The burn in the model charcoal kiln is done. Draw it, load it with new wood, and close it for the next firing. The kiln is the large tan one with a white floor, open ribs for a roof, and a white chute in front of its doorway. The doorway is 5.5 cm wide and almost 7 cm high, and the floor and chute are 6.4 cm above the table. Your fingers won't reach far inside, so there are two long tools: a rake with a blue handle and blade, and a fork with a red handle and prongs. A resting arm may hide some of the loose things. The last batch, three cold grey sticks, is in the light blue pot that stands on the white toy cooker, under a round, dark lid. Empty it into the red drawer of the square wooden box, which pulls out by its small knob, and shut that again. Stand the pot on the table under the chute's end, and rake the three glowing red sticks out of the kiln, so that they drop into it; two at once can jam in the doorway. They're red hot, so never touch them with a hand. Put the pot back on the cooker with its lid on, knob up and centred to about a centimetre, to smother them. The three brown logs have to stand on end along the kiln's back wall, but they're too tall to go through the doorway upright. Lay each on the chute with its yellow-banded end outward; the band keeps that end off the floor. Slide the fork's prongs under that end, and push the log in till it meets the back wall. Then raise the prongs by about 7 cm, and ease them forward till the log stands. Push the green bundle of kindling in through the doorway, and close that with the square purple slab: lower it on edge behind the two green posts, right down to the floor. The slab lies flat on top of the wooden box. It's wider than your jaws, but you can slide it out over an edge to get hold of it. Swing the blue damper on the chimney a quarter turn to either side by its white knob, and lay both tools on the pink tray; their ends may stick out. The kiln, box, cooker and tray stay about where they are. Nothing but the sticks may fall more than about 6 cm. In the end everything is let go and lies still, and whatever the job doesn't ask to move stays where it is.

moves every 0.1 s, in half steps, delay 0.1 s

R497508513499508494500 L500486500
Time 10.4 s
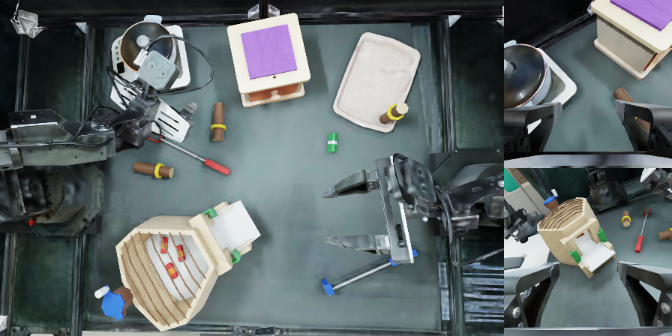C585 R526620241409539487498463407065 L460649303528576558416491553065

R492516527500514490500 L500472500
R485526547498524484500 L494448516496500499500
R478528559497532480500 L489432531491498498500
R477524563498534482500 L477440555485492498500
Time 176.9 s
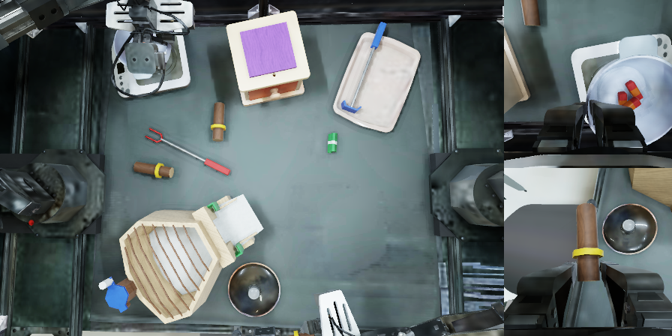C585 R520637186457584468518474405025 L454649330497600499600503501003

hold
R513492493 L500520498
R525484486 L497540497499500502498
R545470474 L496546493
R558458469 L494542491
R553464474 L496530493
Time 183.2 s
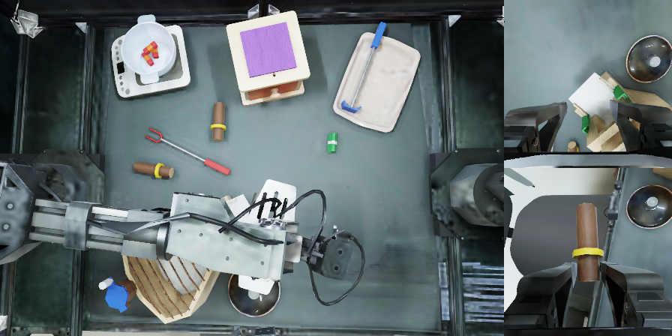C585 R540625174457584468518474405025 L501633233498600499521502598051

L500534418501474496500
L499524445501484498500
L493530446502486500500
L490538443502480500500
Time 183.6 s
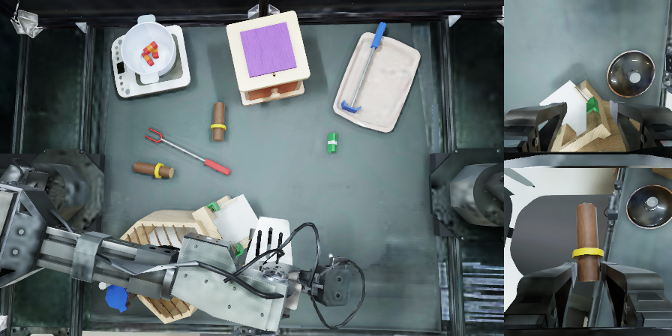C585 R540625174457584468518474405025 L502637223500600499509501600051

L489546431502476500500
L489534445502486500500
L489534445502486500500
L490538443501478498500
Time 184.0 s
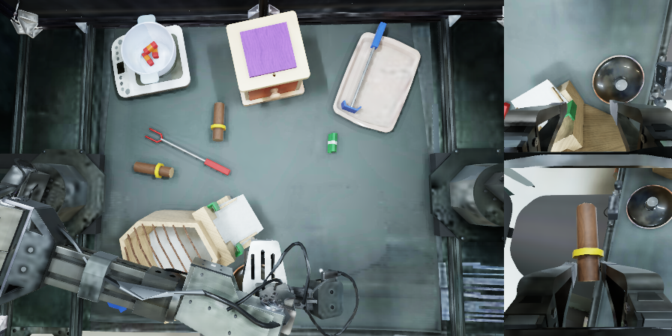C585 R540625174457584468518474405025 L500643214500600499496501600051

L488546433502476500500
L487534448502486500500
L487530454502490500500
L490528461502488500500
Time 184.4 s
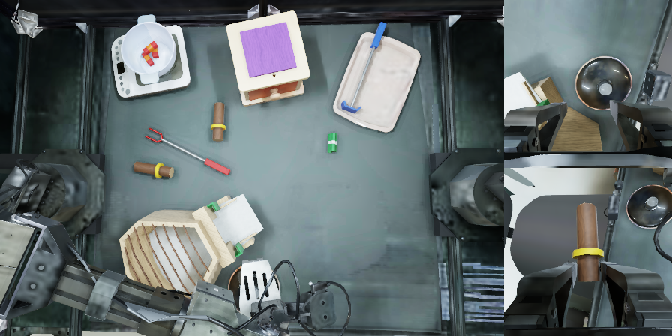C585 R540625174457584468518474405025 L499650204500600499483501598051

L491528463502486500500
L491526465502490500500
L490520469502492500500
L493512479
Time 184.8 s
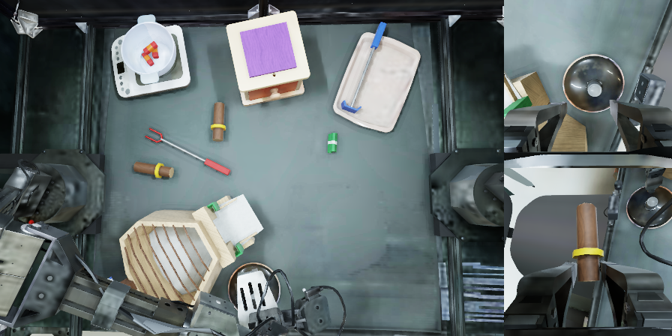C585 R540625174457584468518474405025 L498654199500600499475501597051

L494512485
L496514491
L496516491501498498500
L494516491
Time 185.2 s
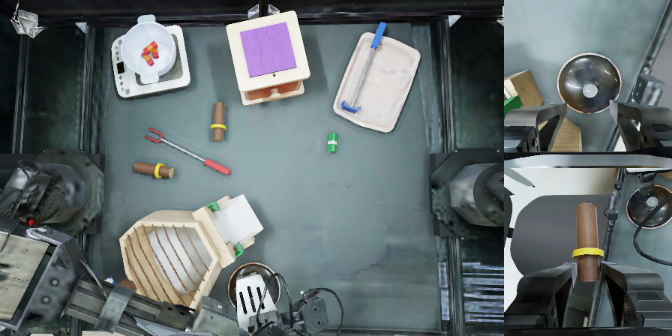C585 R540625174457584468518474405025 L498656197500600499473501596051

L493516489
L494514491
L495508495
L495504497
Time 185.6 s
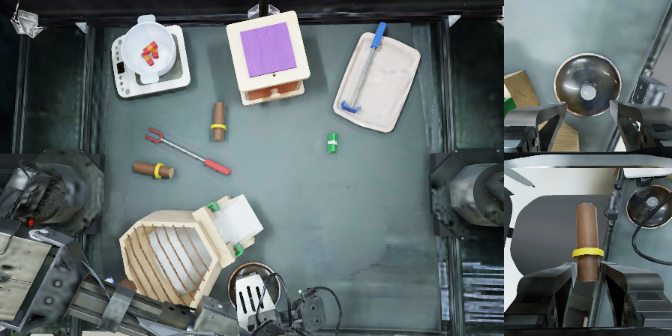C585 R540625174457584468518474405025 L498659197500600499473501596051

L495500497
L495500497
L495498495
L495498495
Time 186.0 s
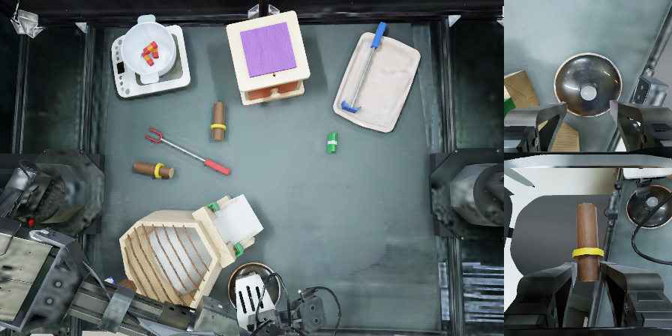C585 R540625174457584468518474405025 L498659196500600499473501596051

L497498495
L497498495
L497498497
L497498497
L497498497
L497498497
L497498497
L497498497
L498498499
hold
L500494500
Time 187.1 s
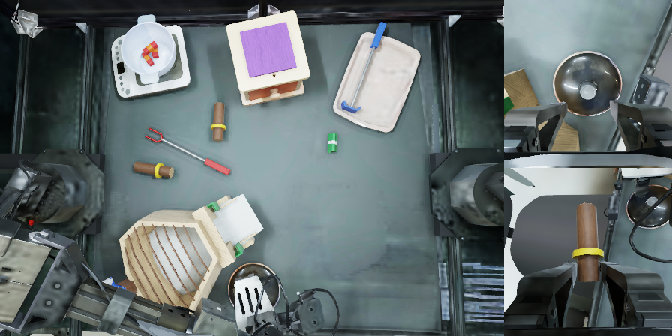C585 R540625174457584468518474405025 L497660196500600500473500596051

L500494500
L500494500
L502492500
L502492500
L501510498
L499526496
L499544496
L500556498
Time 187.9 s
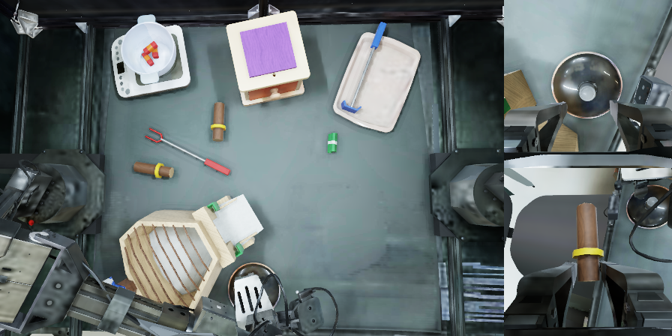C585 R540625174457584468518474405025 L497662196501600499473501596051

L500554500
L500550502
L500532502
L500518502
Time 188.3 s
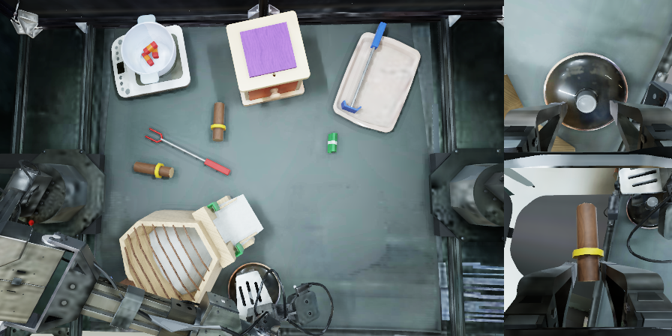C585 R540625174457584468518474405025 L497671196501600499473501596051

L499506504
L499504504
L500504502500500502460
L500502500500500500460
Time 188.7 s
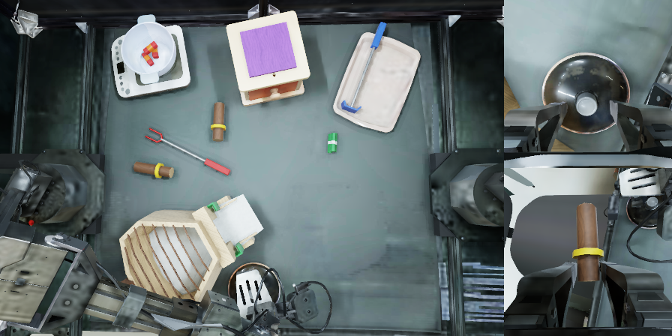C585 R540625174457584468518474405025 L497672196501600500473501596039

L500502502500500500462
L502500501500500500477
L502500501500500500477
L502502501500500500477
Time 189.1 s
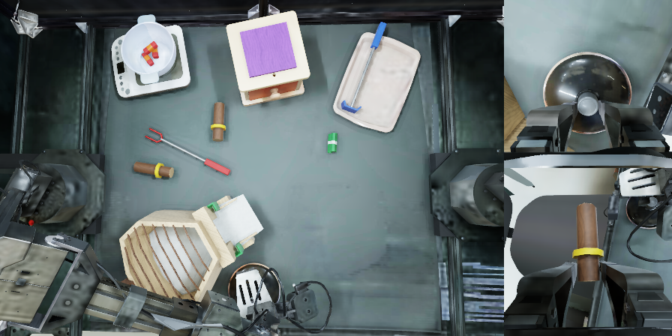C585 R540625174457584468518474405025 L497672196500600500473500596024

L506476501
L508452498499500496490
L510424498
L510402498
L510408498
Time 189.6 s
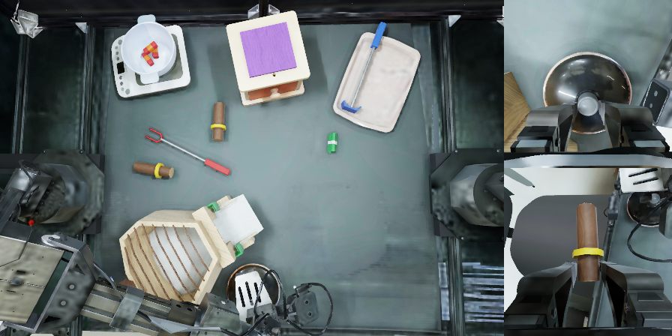C585 R540625174457584468518474405025 L497667196499600501473499596024

L508406498
L508402498497500497490
L508392498
L508390498
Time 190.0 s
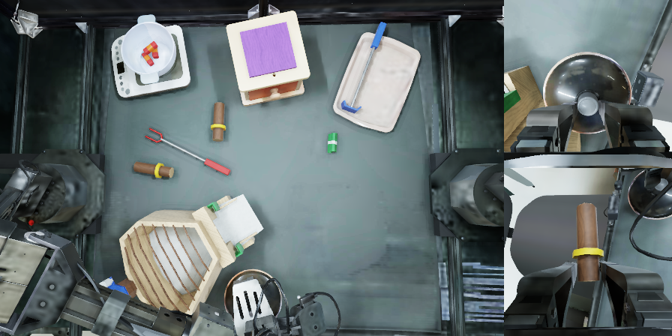C585 R540625174457584468518474405025 L497652196499600501473499596024

L506390501497500497490
L505390503
L503390505
L502392510497502497490
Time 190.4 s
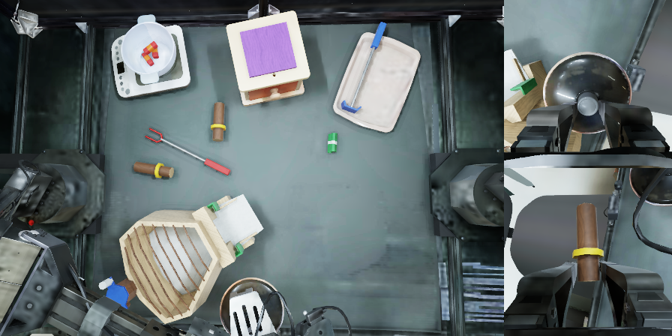C585 R540625174457584468518474405025 L497637196498600501473498596024

L501392512497504495490
L503420512497502495490
L492440535497508497490
L483446558497516497490
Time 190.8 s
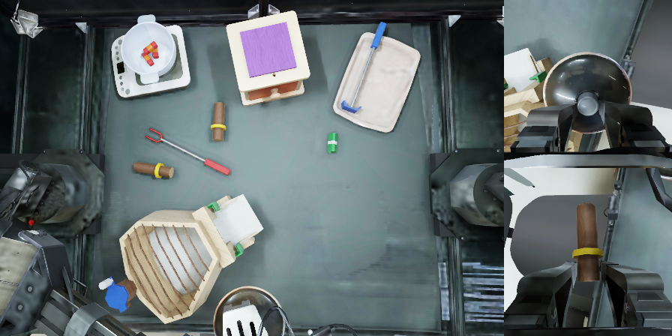C585 R540625174457584468518474405025 L496626197499600501476499597024

L477442576497518497490
L474458585497518497490
L470478586499520496490
L470488586499522496490
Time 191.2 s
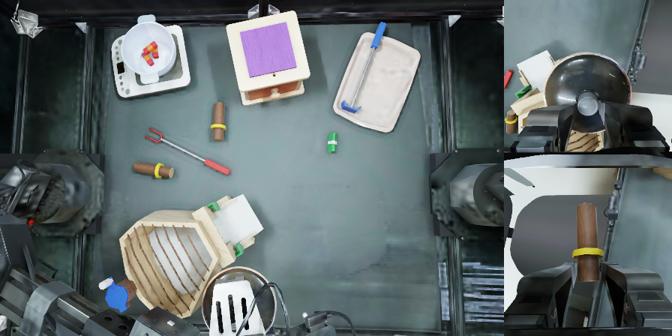C585 R540625174457584468518474405025 L492620208499600500488500599024

L480492561500516498490
R502496508 L478494563498514499490
R504492516 L474498570498518499490
R506492525 L469498584498522499490
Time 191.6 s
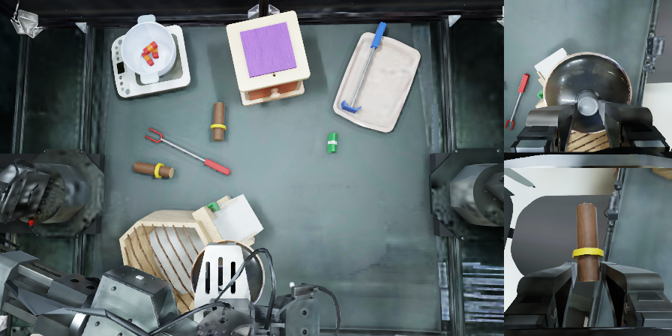C585 R540624175456584468518473405025 L487620218499600500501500600024

R505500521 L480496563500514498490
R511498534 L478496561500514498490
R514494548 L473498566500520498490
R517490560 L470498579498522499490
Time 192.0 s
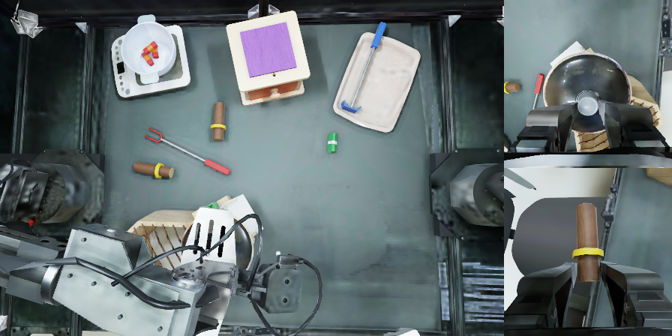C585 R541621179456584468518473405025 L483620229500600500513500599024

R511496545 L480498563500512498490
R510496549 L478498563500512498490
R512492559 L473500564498520500490
R512488573 L468500580498522500490
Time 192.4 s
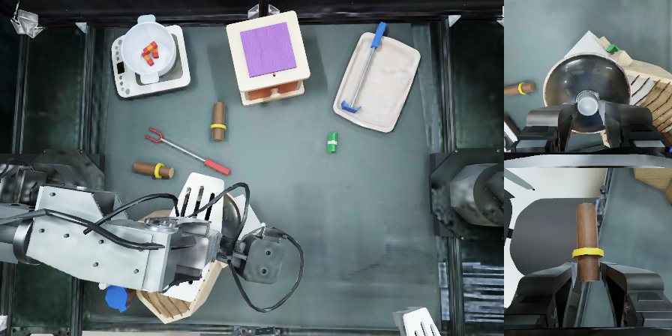C585 R543617187455583468519473405025 L478620240500600500525500597024

R508494556 L478500561498512499490
R499498554 L478502559500512498490
R494498559 L475502564500520500490
R487494573 L470502578498522500490
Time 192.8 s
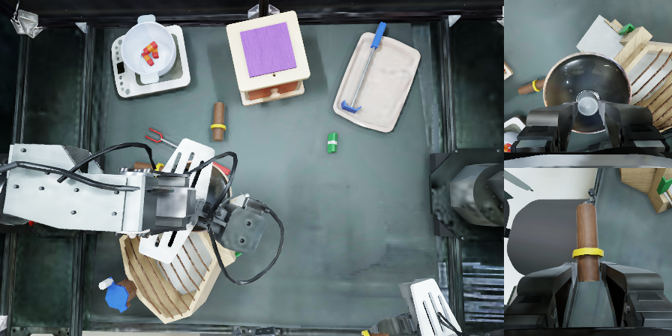C585 R543614198455583468519474405025 L474620251501600500537500593024

R491500554 L478502561498512500490
R483498547 L476502562500512500490
R475494549 L473504564500520500490
R464488562500500498490 L468504580498522500490
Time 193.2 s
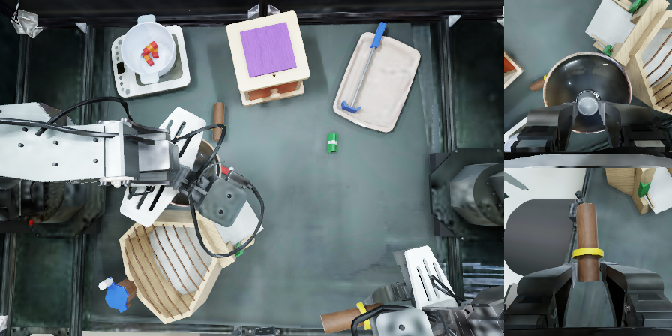C585 R541612208456584469519474405025 L469620262500600500548500588024

R470492546 L478504561498512500490
R467498543 L478504559498512500490
R463500544 L474504562498520500490
R453498559 L467506576498522500490
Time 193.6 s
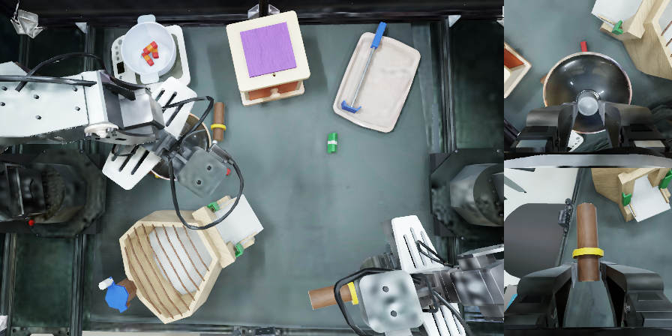C585 R536609217455584469519475405025 L465620273500600500558500581024

R465502544 L476504560498512500490
R461518534 L475506558498514500490
R455534528 L472508562498520500490
R445544536 L467510576498520500490
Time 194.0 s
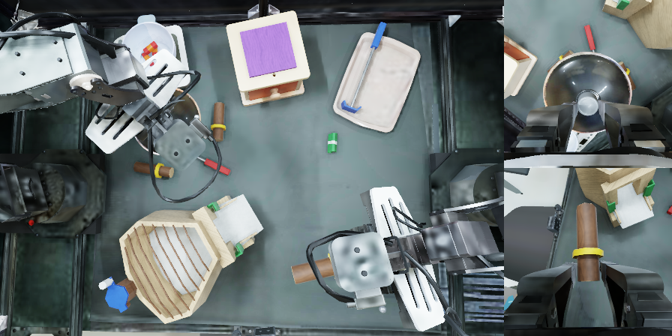C585 R529610225456584469519475405025 L460621284500600500568500573024

R458532529 L475508558498512500490
R461542518 L477514557498514500490
R459556510 L474522560498520500490
R453570510 L467528576498520500490
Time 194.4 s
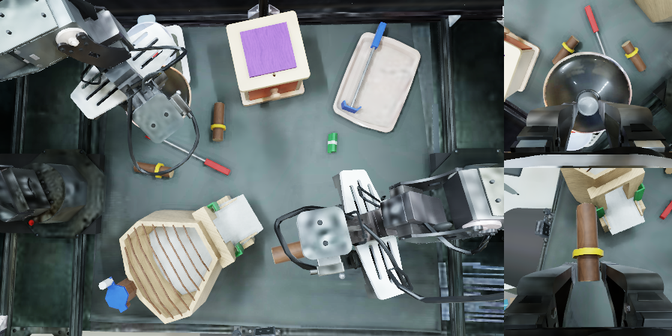C585 R522616230456584469519475405025 L456621294501600501576499564024

R469556508 L475524558496512501490
R471562509 L476530553497514503490
R469572508 L477540557497520503490
R463584509 L472546569497522503490
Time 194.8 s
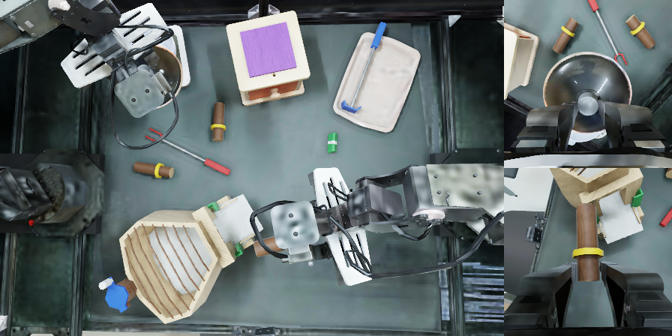C585 R516623232455584469519475405025 L452624305501600501584498555024

R475564506 L476534553496512501490
R475564506 L476536551496512501490
R471570507 L475542558496518501490
R466580511 L469548567497522503490
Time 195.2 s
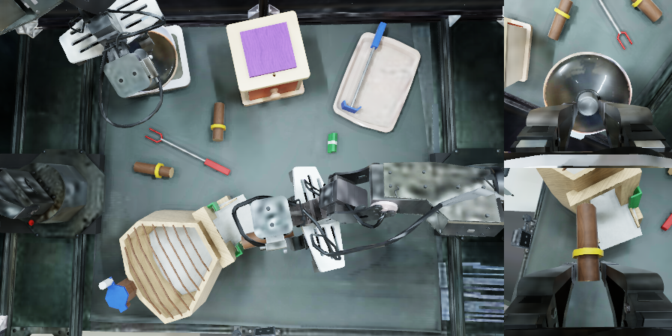C585 R510633233455584469519475405025 L448629315501600501590498544024

R475560508 L474536552495512503490
R483554504 L478534545496510501490
R484550502 L483530541498512499490
R486550503 L484528543498512499490
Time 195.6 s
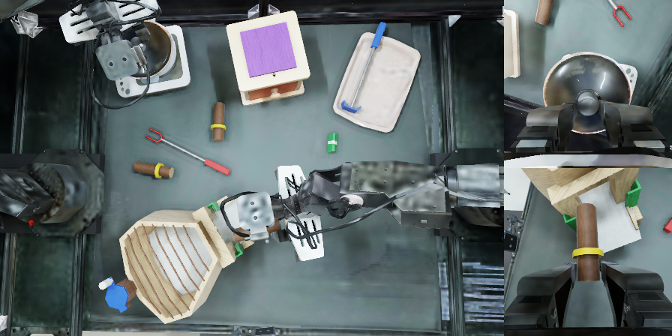C585 R505642234456584469519475405025 L444635323500600501594499535024

R490544502 L482526537496508501490
R494538501 L489520531496506501490
R498530500 L494514524
R500528502 L496514517498502499490
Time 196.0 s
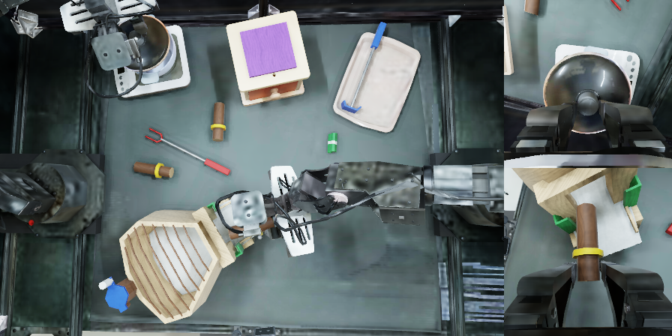C585 R503648235456584469519475405025 L441639328500600500596500529024

R502528501 L498516515
R504528501 L497520513
R508532500 L496522509498502499490
R508532500 L494526508
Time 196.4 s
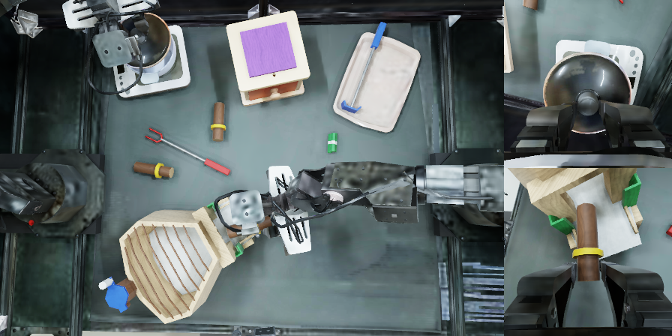C585 R502650235455584469519475405025 L441640330500600501596499527024

R508528500 L493522506
R508522500 L494518501
R508520500 L494514501
R508518500 L494512501
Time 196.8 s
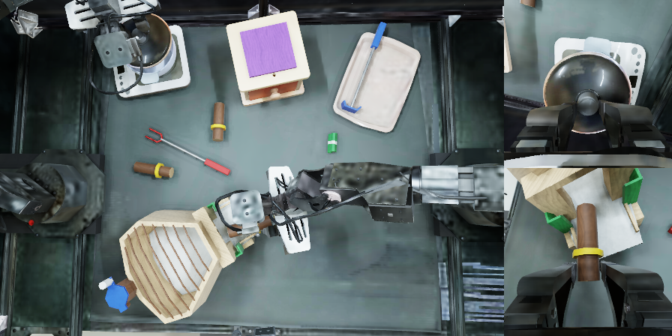C585 R502652235455584469519475405025 L441642331501600501596499526024

R508516500 L496510499
R508518500 L496510499
R508516500 L494510501
R506512501 L494510501
R506510499 L496510499
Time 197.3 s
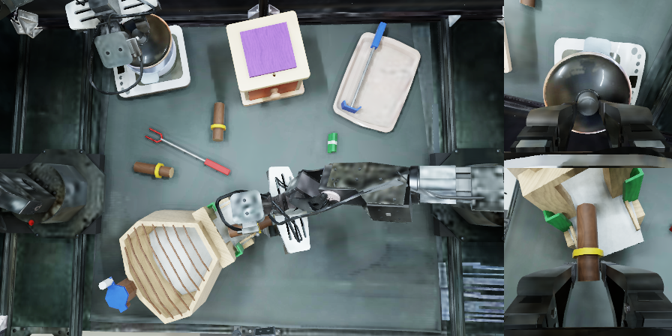C585 R502652235456584468519474405025 L441642331501600501596499526024

R506510499 L496510499
R506510499 L496510499
R506510499 L494510501
R506510499 L494510501
R506510499 L496508501
R506510499 L496508501
R504506499 L496508501
R504504499 L498504500
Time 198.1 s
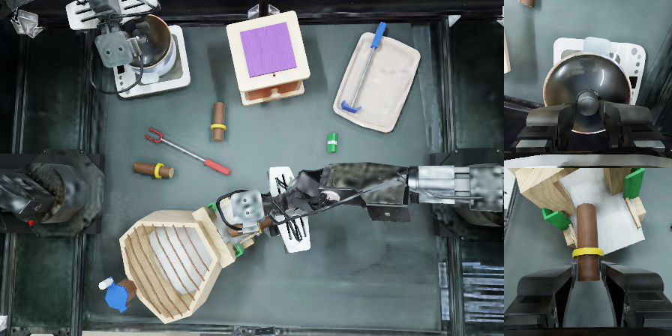C585 R503653235456584468519474405025 L441643331501600500596499527024

R502504500 L498504499
R500502500
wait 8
R484494496503500503490 L500512500
R469490491501500506490 L502522501
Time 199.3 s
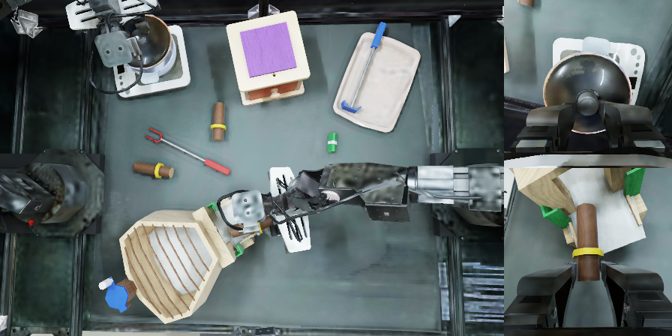C585 R503654235457584468519474405025 L440644331501600499596500527024

R454490489501500506490 L503528503
R449488484 L501524504
R450492481 L500524502
R450492481499500504490 L499522504
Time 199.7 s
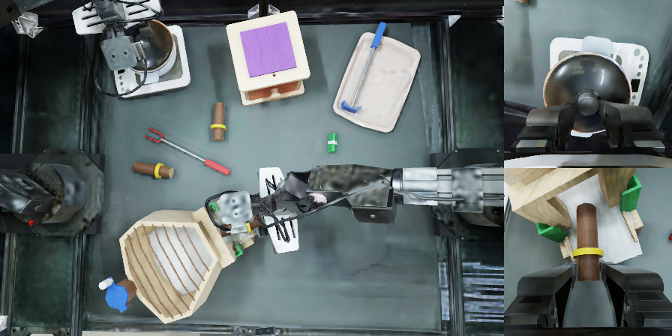C585 R497654235455584469518475405025 L440648331500600499596500527024

R464500486 L499514504
R476506487499498504490 L500508502
R485502489 L500508502
R489498490 L500508502
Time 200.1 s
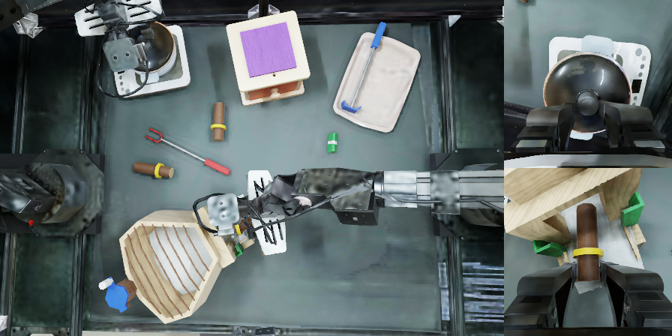C585 R492655234454583469518475405025 L440649331501600499596500527024

R494498491 L500506502500500502523
R494496491 L500506502500500502523
R494498491 L500508502500500502519
R496498491
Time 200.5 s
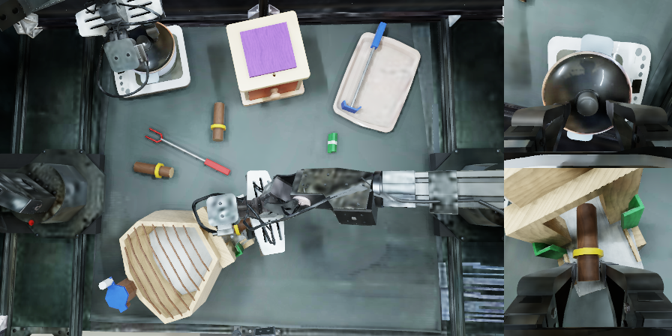C585 R492655234454583469518474405025 L440650332500600499596500527044

R496496491
R496496491
R496496491
R496496491500498502517 L502480501502500500500
R496498491502498501517 L503458503503500497500
R501486498500500502514 L504452483502490501500
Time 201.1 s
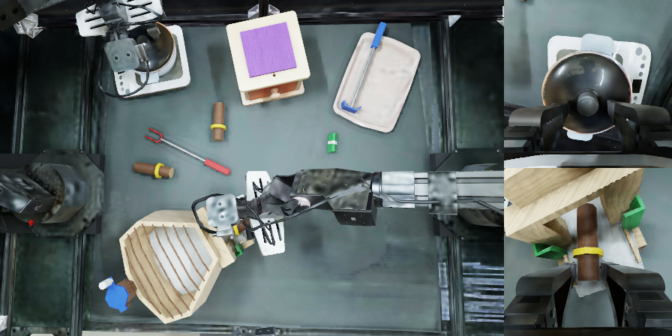C585 R492656233454583469519475405032 L440650331500600499596501527046

R506474509 L509450461501482506500
R514462513 L515468437501476512500
R516452515498502500500 L518486421498474515500
R514462515 L512496439499482511500
